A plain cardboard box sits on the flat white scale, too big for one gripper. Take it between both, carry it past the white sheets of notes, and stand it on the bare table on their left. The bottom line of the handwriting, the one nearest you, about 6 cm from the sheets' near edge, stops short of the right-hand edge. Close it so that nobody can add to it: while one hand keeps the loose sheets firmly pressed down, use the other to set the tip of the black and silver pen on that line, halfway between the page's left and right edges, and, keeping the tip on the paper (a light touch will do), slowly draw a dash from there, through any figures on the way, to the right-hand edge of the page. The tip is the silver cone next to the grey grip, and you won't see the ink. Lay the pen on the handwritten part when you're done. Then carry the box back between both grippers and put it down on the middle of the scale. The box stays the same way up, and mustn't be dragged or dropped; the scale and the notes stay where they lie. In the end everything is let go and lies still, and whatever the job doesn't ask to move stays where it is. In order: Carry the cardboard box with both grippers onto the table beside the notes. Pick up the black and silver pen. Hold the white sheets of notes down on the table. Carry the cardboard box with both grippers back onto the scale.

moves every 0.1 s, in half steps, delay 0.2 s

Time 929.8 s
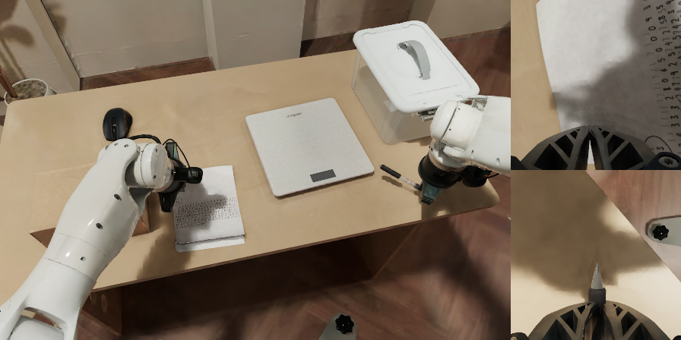C556 R596687361510599511452514414011e597573294 L458690369515590542497543410000e426629265

R428490499506514514491 L502510499
R454492500504508509491 L504508499
R454492500504506509491 L504508499
R443494497505512514491 L504510499
R427494494506514516490 L502510499
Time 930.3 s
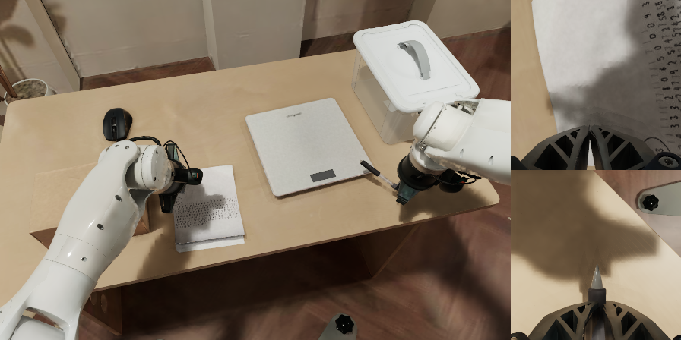C556 R582686360502599514443513419011e598573293 L458691369515590542497543410000e427629265

R457496497504508509490 L504508499
R457496497502508509490 L504508499
R443494497505512512490 L504508499
R427494494506512514490 L502510499
R455496496502508509490 L502508499
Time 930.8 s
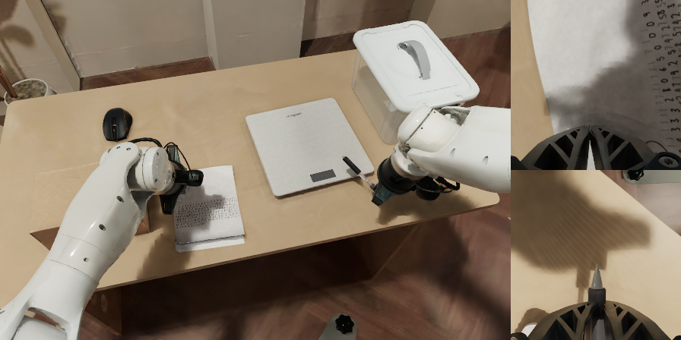C556 R568686359493598518434509425011e600574292 L458693369515590542497543410000e427630265

R457496497502508509490 L504506499
R442494499505512512490 L504506499
R427494494506512516490 L504508499
R457494497504508509490 L502508499
R457496497502508509490 L505508497
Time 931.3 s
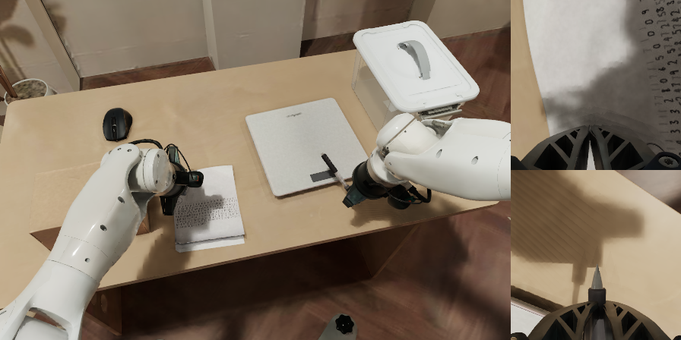C556 R552685358485596522426504433011e600577292 L458694369515590542497543410000e427630265

R442494499505512512490 L504508499
R427494494506512514490 L504508499
R455496496502506509490 L502506499
R455496496502506509490 L503506497
R442494499505512512490 L503506497
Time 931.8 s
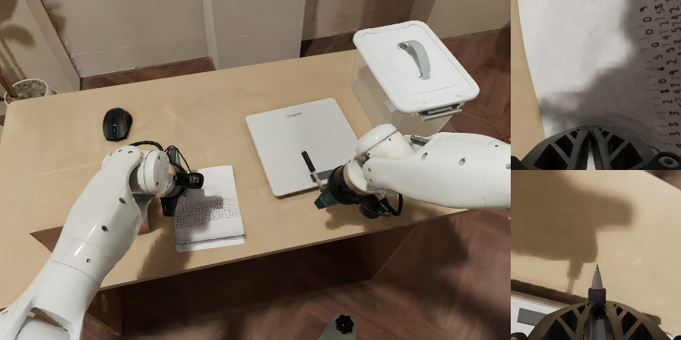C556 R538685356477593527420498440011e599580293 L458695369515590542497543410000e428630265

R425494492504512516490 L502506499
R455496496504508509490 L502504499
R457496498504508507490 L503506497
R440496498505512512490 L503508497
R424494491504510516490e483530510 L503508497
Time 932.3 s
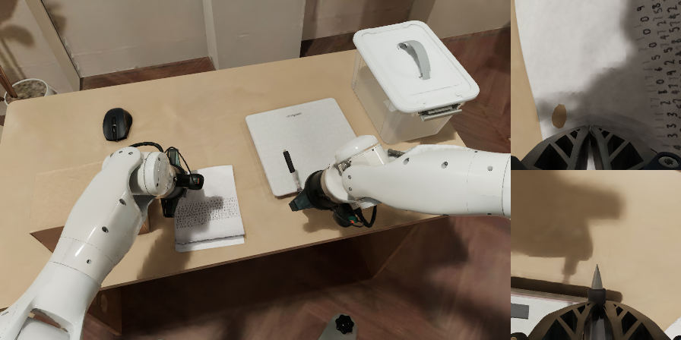C556 R525684355471590533415492447011e597583295 L458696368515590542497543410000e428630265

R455496496502506509490e493524504 L503506497
R453496497504508509490 L504508495
R440494500505512512490 L504510493
R426496490504512516490 L504510493
R457496497504508509490 L504510493
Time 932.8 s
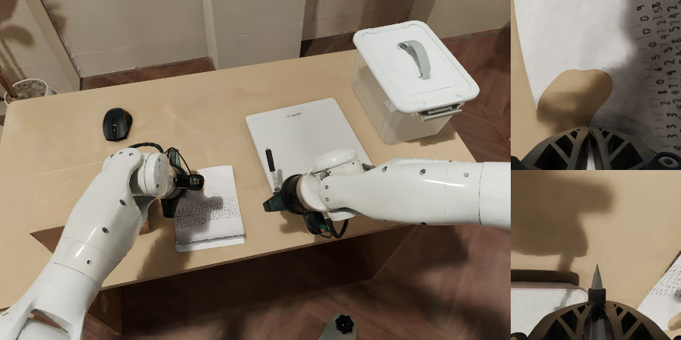C556 R511684354466585539412485455011e593588297 L458696369515589542497543410000e428630265

R455498496502506509490 L503510490
R440496500505512512490 L503512490
R427496494506514514490 L503514488
R457498497504508509490 L501512490
R459504497502506509490 L501514488
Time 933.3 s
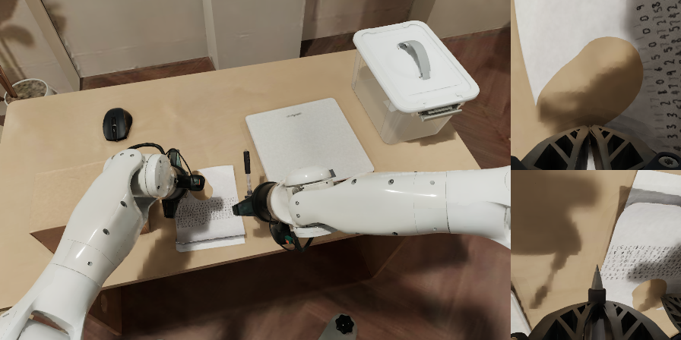C556 R495683352461580546410476463011e586593299 L458696369515589543496544410000e428631264

R450508501503510511490 L501514488
R445510495504510509490e466538501 L501516488
R466506501503508505490e480530499 L501516488
R475506501503504505490 L502516486
R478508504503504505490 L502516486
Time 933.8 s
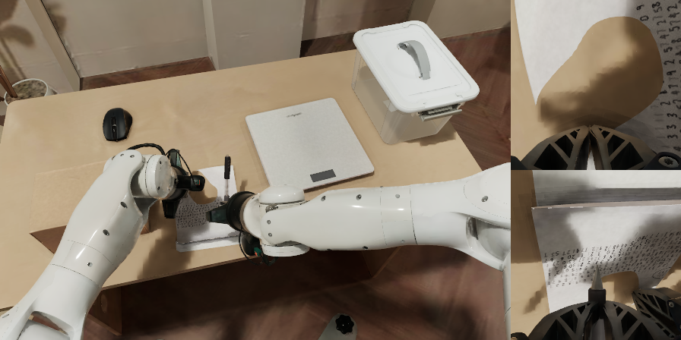C556 R483685350458575550410470470011e578600301 L458696369515589543496544410000e428631264

R479510502 L502516486
R484506504501502502490 L500516485
R488502507 L500516485
R488504505504502501490 L502518486
R488502505 L502518486
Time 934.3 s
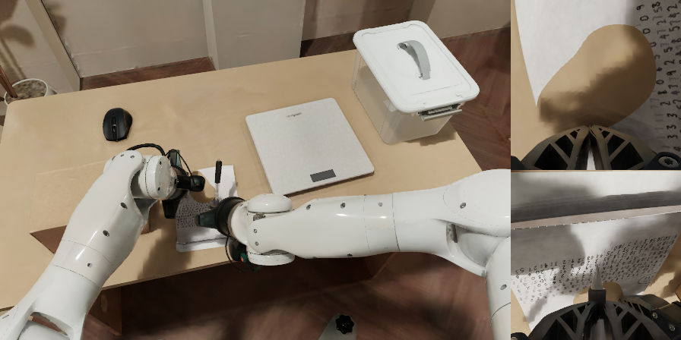C556 R477687349456574552410467472011e574604301 L458696369515589544496545411000e428631264

R491506504 L500518485
R492504506 L500518485
R496502505 L500518485
R502500507 L500518485
R504498507 L500518485
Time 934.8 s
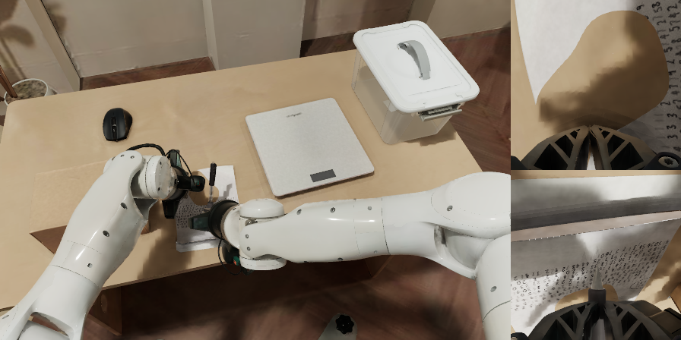C556 R474688348456573553410466472011e571606301 L458696369515589544496545411000e428631264

R504498507 L500518485
R504498507 L500518485
R504498507 L500518485
R502498507 L500518485
R503498505 L500518485
R501498504 L502518486
L502518486
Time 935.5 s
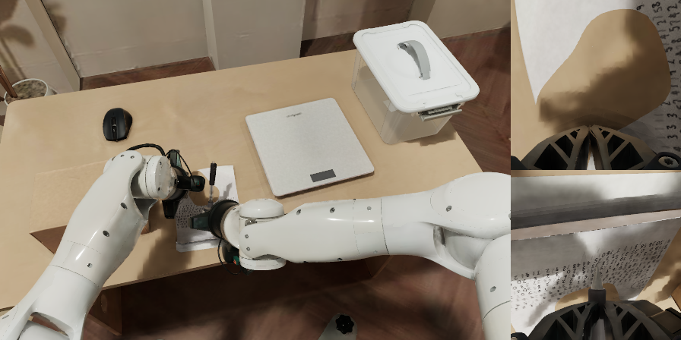C556 R474689349456573553410466472011e571606301 L458696369515589544496545411000e428631264

L500518485
L500518485
L500518485
R498508499 L500518484
R496514499 L500520484
R497518497 L500520484494500500500
R499514498 L500520484494500500500
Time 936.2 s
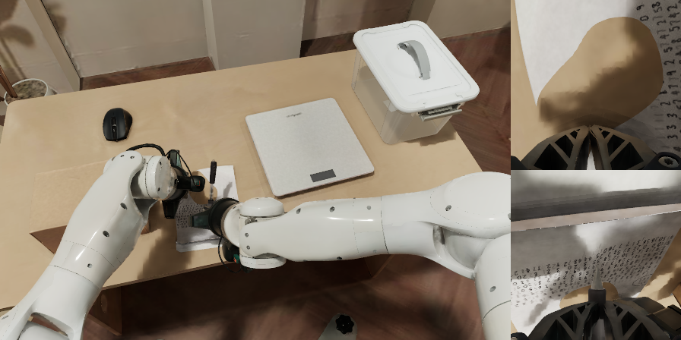C556 R474689350456572554410467472011e571606301 L458696369515589544496545411000e428631264

R501512498 L501522482494500500500
R499514498 L501522482494500500500
R499514496 L501522482494500500500
R501512496 L501522482494500500500
R501510496 L501522482494500500500
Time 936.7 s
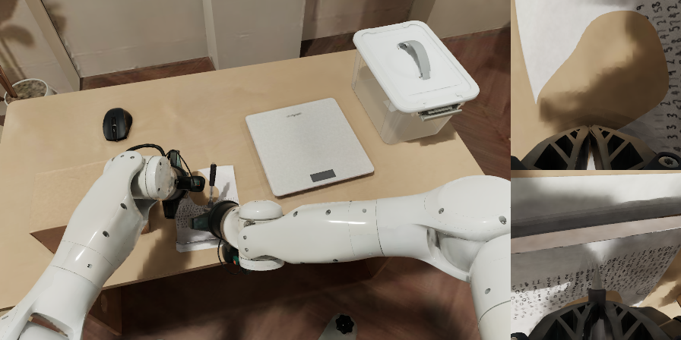C556 R474691350456572554410467472011e570607301 L458696368515589544496545411000e427631264

R501508496 L501522482494500500500
R501506496 L501522482494500500500
R502506494 L501522482494500500500
R502506494 L501522482494500500500
R501506496 L501522482494500500500
R501506496 L501522482494500500500
R501506496 L501522482494500500500
R502506494 L501522482494500500500
R502506494 L501522482494500500500
R501506496 L501522482494500500500
R501506496 L501522482494500500500
R502506494 L501522482494500500500
R505504497 L501522482494500500500
R508504500 L501522482494500500500
R512504501 L501522482494500500500
R516504500 L501522482494500500500
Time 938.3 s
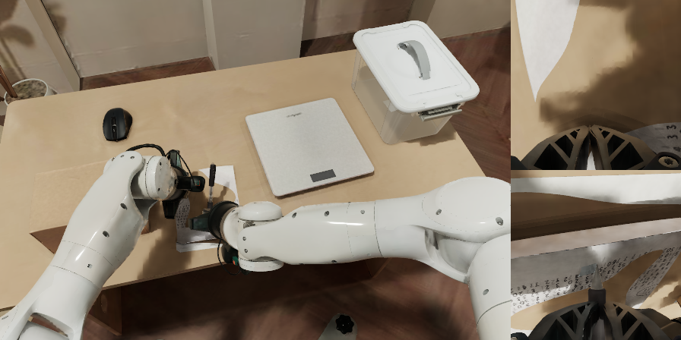C556 R473692350456572554410466472011e570608301 L458696368515589544496545411000e427631264

R518504503 L501522482494500500500
R518504503 L501522482494500500500
R518504503 L501522482494500500500
R520504503 L501522482494500500500
R519504505 L501522482494500500500
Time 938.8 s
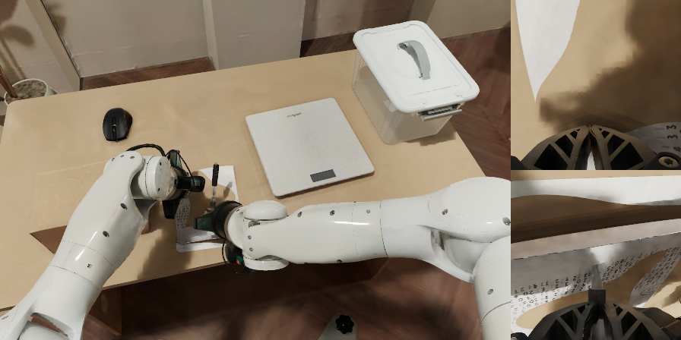C556 R475692350455572553410466471011e571608300 L458696368515589544496545411000e427631264

R519504505 L501522482494500500500
R520504503 L501522482494500500500
R520504503 L501522482494500500500
R520504503 L501522482494500500500
R519504505 L501522482494500500500
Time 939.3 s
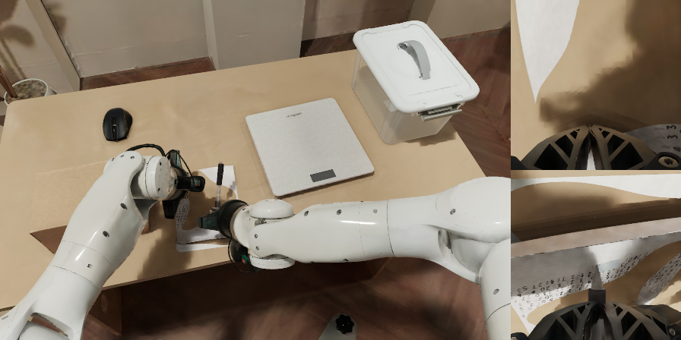C556 R478692351455572553410466472011e574607300 L458696368515589544496545411000e427631264

R519504505 L501522482494500500500
R520504503 L501522482494500500500
R520504503 L501522482494500500500
R518504503 L501522482494500500500
R518504503 L501522482494500500500
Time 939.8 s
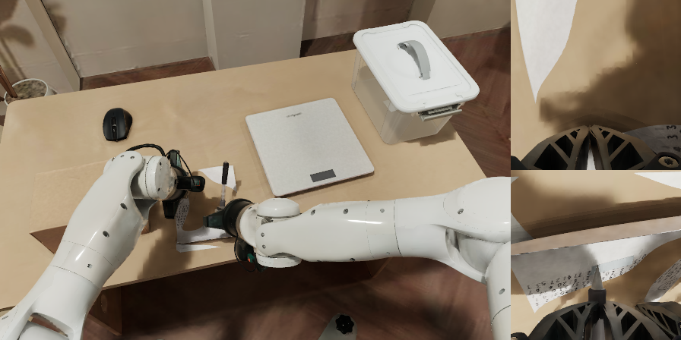C556 R481692351456572553410466472011e576606300 L458696368515589544496545411000e427631264

R520504503 L501522482494500500500
R520504503 L501522482494500500500
R520504503 L501522482494500500500
R520504503 L501522482494500500500
R520504503 L501522482494500500500
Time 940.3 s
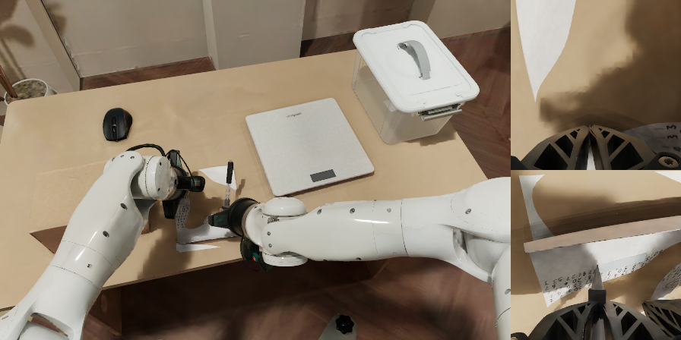C556 R483692352455572553410466472011e578606299 L458696368515589544496545411000e427631264

R518504503 L501522482494500500500
R518504503 L501522482494500500500
R520504503 L501522482494500500500
R520504503 L501522482494500500500
R520504503 L501522482494500500500
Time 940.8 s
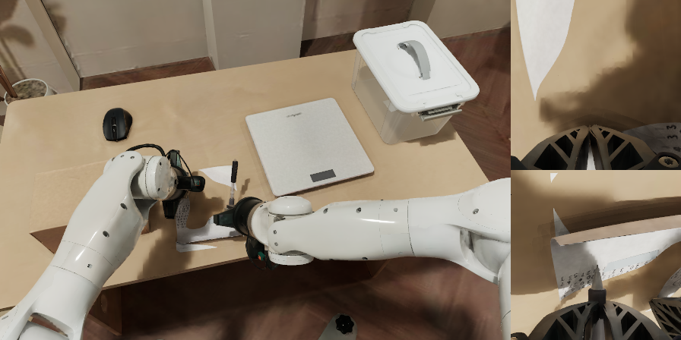C556 R486692352455572553410466472011e580605299 L458696368515589544496545411000e427631264

R520504503 L501522482494500500500
R520504503 L501522482494500500500
R518504503 L501522482494500500500
R518504503 L501522482494500500500
R520504503 L501522482494500500500
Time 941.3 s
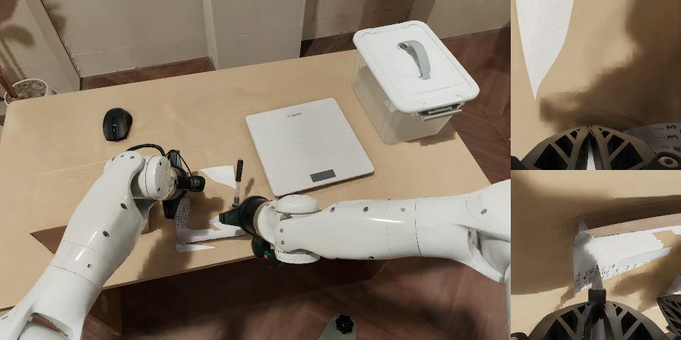C556 R488692353455572554410466472011e582605298 L458696368515589544496545411000e427631264

R520504503 L501522482494500500500
R520504503 L501522482494500500500
R520504503 L501522482494500500500
R520504503 L501522482494500500500
R520506503 L501522482494500500500
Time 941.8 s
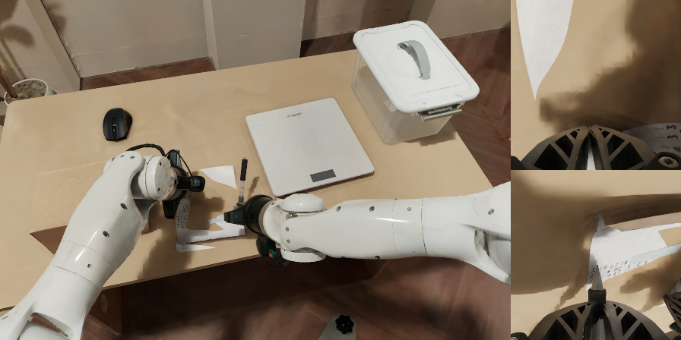C556 R491692354455572553411466471011e583604298 L458696368515589544496545411000e427631264

R520506503 L501522482494500500500
R516504502 L501522482494500500500
R512504501 L501522482494500500500
R508504500 L501522482494500500500
R508504500 L501522482494500500500
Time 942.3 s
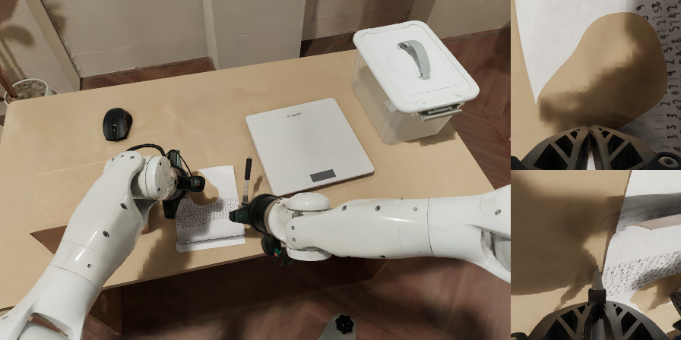C556 R493692354455572553411466471011e585603297 L458696368515589544496545411000e428631264

R508504500 L501522482494500500500
R508504500 L501522482494500500500
R508504500 L501522482494500500500
R506504500 L501522482494500500500
R506504500 L501522482494500500500
R506504500 L501522482494500500500
R506504500 L501522482494500500500
R506504500 L501522482494500500500
R506504500 L501522482494500500500
R508498500 L499516487494500500500
R510492501 L500508492494500500500
R506482502 L501504496
R499472502 L501498498
R488472505499504504491 L501490498
R482478505495510505491 L501480498
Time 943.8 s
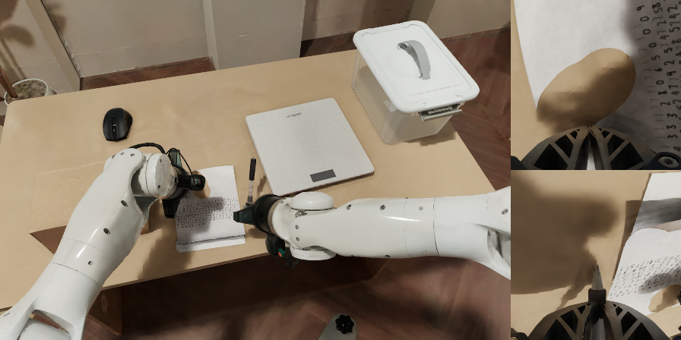C556 R496692353458573553410468472011e586603297 L458696368515589542497543410000e428631264

R472480503490518508491 L496462501504500499500
R466478503485524510491 L489448503507498498500
R466482503485522510491 L484436500509498498500
R469482506487520509491 L482428499511498497500
R472484503488520507491 L484426500513498497500
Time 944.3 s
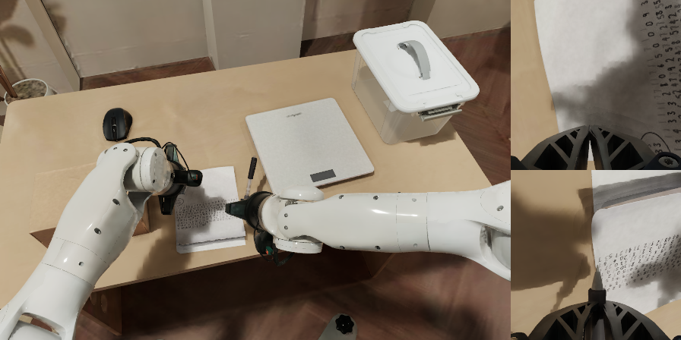C556 R493689353463578551408463489011e583603298 L457689367515589543497544410000e425630263

R470484504488520507491 L480428499511498499500
R468486504488520507491 L480426497511500497500
R470488504488520507491 L478426498513498497500
R468488504487522509491 L463438490513498497500
R468488504487524509491 L450448484513498497500
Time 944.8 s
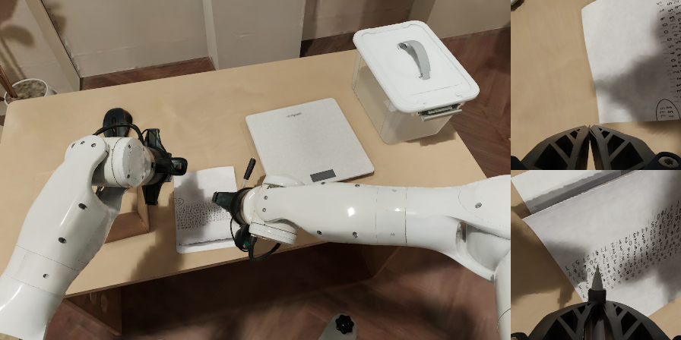C556 R488689352469583546409460512011e577605300 L453671366516584552499552415000e417628258

R470490502488518507491 L448460486513498499500
R470490504488518507491 L447476483511498497500
R472490505488522507491 L438490477511498497500
R470488502488520507491 L430496475511496499500
R470490502488520507491 L432496475511498499500
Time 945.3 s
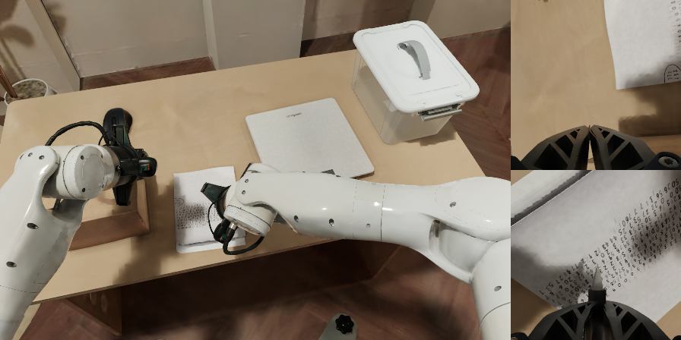C556 R482689351474588540415459534011e570608300 L441662362518578560501561421000e409626248

R470490504488522507491 L430496475511498499500
R470490504487520509491 L428496474509498498500
R470490504487520509491 L430498475509498498500
R472490503488522507491 L428496474511496499500
R470490502488522507491 L429498472511496499500
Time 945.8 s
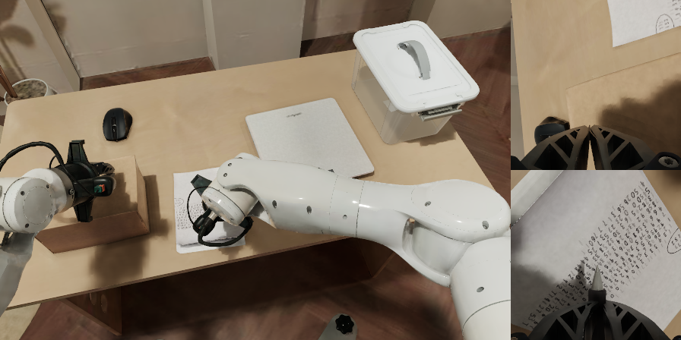C556 R477689350477591533425462553011e562610301 L424661356519572567503568427000e401623234

R470490502486522506491 L431498473511498499500
R470492502486522506491 L428500474509498498500
R470490502488520507491 L426500474509496498500
R474492503488520507491 L426500474511496499500
R472492503486522506491 L427500472509498498500
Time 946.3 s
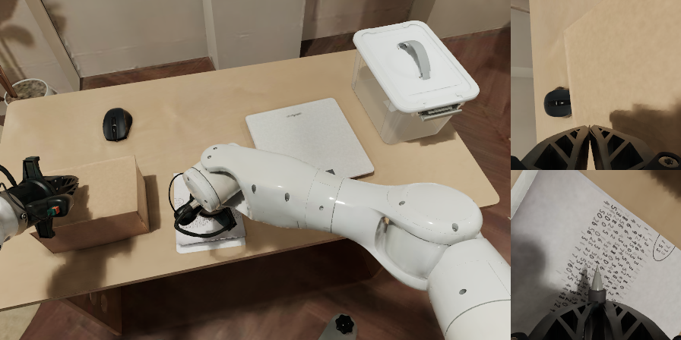C556 R471689350479595525438467571011e554612300 L407661350519564574506575434000e397619222

R472494503486522506491 L426500474508496500500
R474494503485522508491e467510491 L426500475511496499500
R479498502485522508491 L428506474511498499500
R479498502488522507491 L428506474509496498500
R477502500486522506491 L445528481511496499500
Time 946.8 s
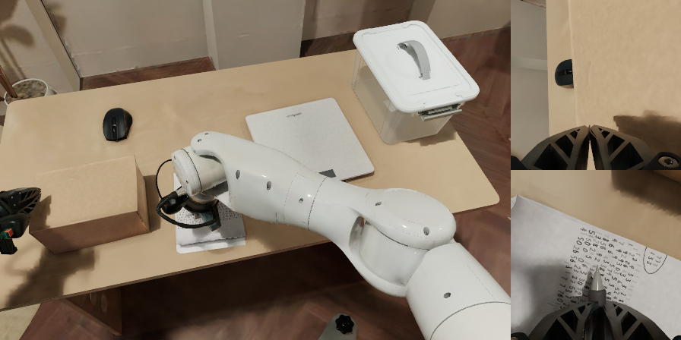C556 R466689349479596516454476585011e546613299 L390661343519557580508581441000e395615214

R479506500486522506491 L460548487513496497500
R484506504490518506491 L478552488509496496500
R488506505495510503491 L493542496507498498500
R489506503497506503491 L505534504507500498500
R489504501 L507532504505498497500
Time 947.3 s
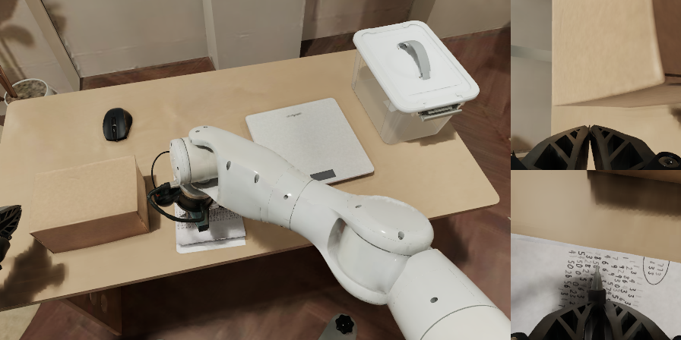C556 R463692348478597509469484594011e539614297 L380670339518549586510586449000e398619212

R491502502499504502491 L505524505
R491500504 L505518505504500499500
R491498504499502504491 L505514505
R493498502 L503514503
R493498502 L503510503504498499500
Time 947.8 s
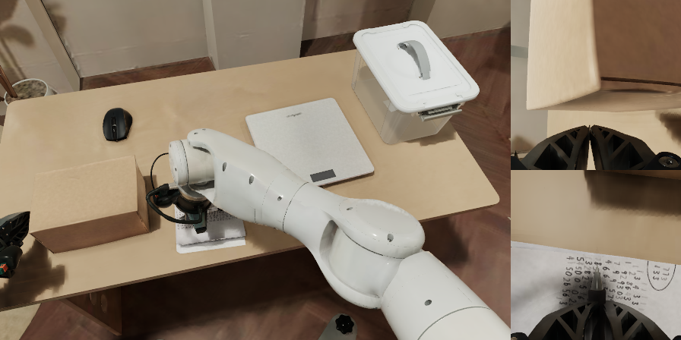C556 R462694348478597508471486595011e537614296 L381677339518545587511587452000e400623214

R493498504 L505510504
R493498504 L505512504
R493498502 L501508502
R493496502
R493494504
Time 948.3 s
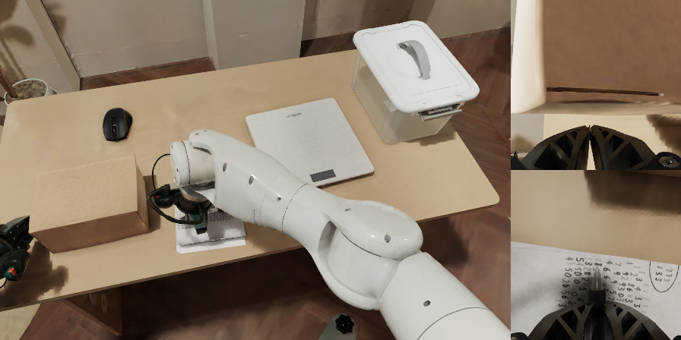C556 R462695348477597508471486595011e536615296 L382681340518544588512588454000e402625215

R493492504 L501496504
R493492504 L501496504
R493492504
R493494502
R496494501
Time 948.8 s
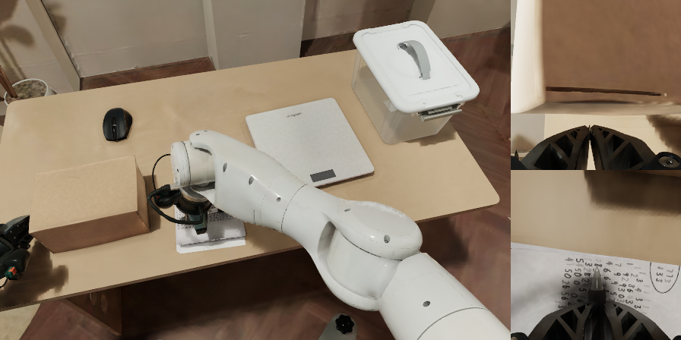C556 R462695348477597508471486595011e536615296 L382681340518544588512588454000e402625215

R498496501
hold
hold
hold
R502500501500502500540
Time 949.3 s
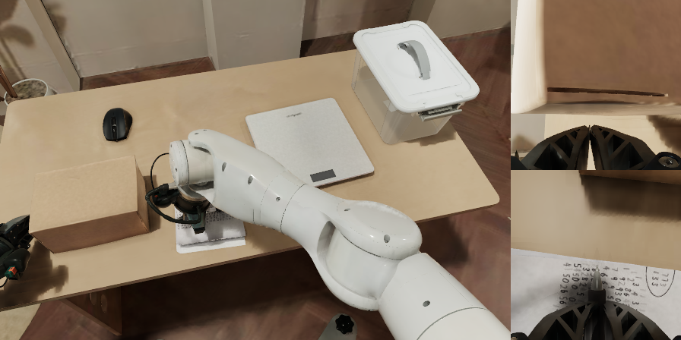C556 R461695348476597508472485595011e536615296 L382681340518544588512588454000e402625215

R502498501500502500540
R500488500500500500540
R500480500500500500533
R497472503506500502519
R495472505510500503508
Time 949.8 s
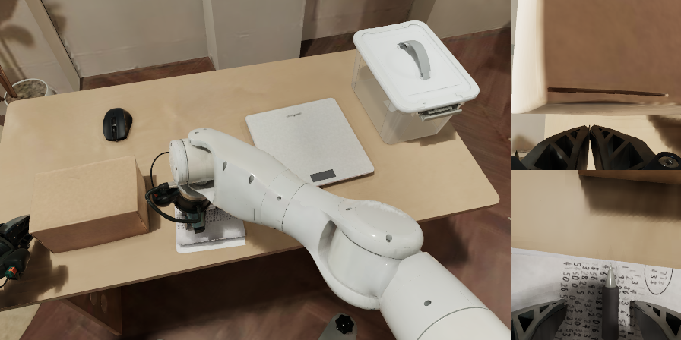C556 R461693349476597508472485595059e537615296 L382681340518543588512588454000e402625215

R488470505521498508500
R484470506530498512500
R480478499533496515500
R474480497533496515500
R469484498531498515500
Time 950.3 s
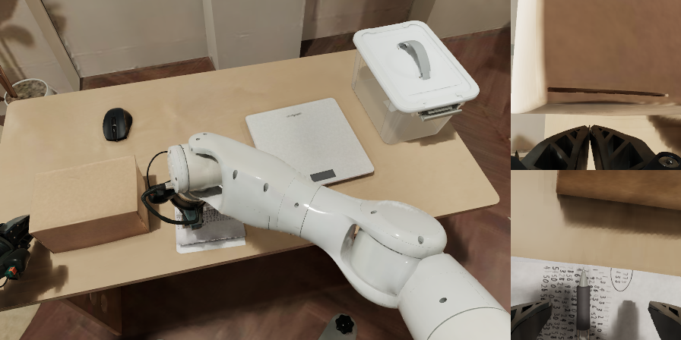C556 R458686351470592525474467591072e545617296 L382681340518543588512588454000e402625215

R467486499531498515500
R469490500533498515500
R471494500533498515500
R469500498531496515500
R471504498528496512500
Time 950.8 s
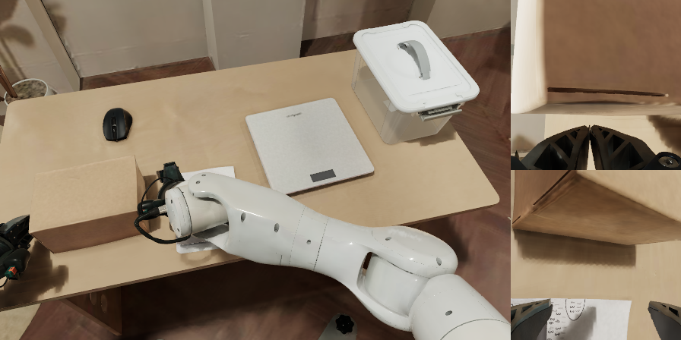C556 R450680353457574551479437574072e551626291 L382681340518543588512588454000e402625215

R482506497517498507500
R485508496515500506500e490524475
R485504500517500507500e491524473
R485510496513500506500
R487504503515500506500
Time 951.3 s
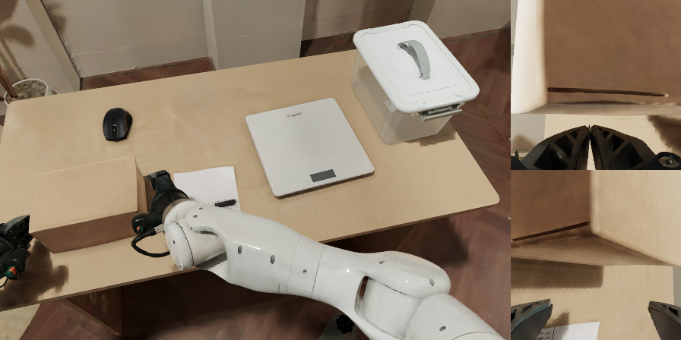C556 R444680354449557565485420558072e550632285 L382681340518543588512588454000e402625215

R492504498509500505500
R495508496507500504500
R487504501513500506500
R492508498510500503500
R497508495
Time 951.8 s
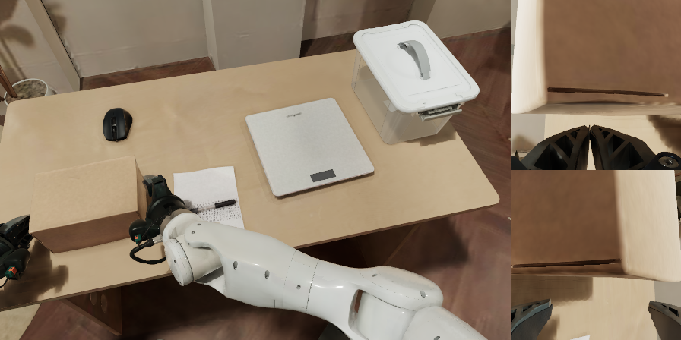C556 R441680355446546570489413549072e548635281 L382681340518543588512588454000e402625215

hold
hold
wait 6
R495500495500502500500 L510502503502502499500
R488502490500504500500 L521502506502504499500
R484502489 L521502506
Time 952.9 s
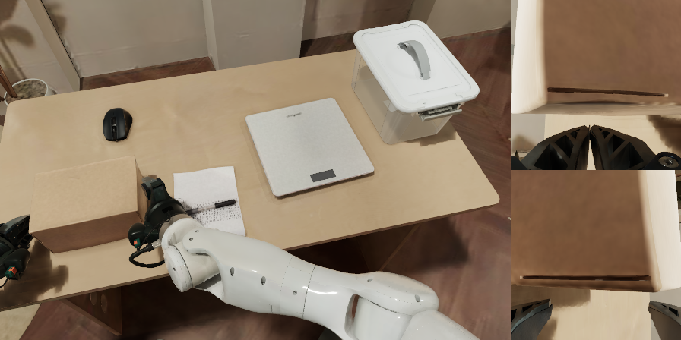C556 R440681355446544572490412546072e547636280 L383681340518543588512588455000e402625215

R485502494 L517498507
R488502499 L515500504
R487500496 L516500502
R485498494 L518500503
R483498493 L522500504
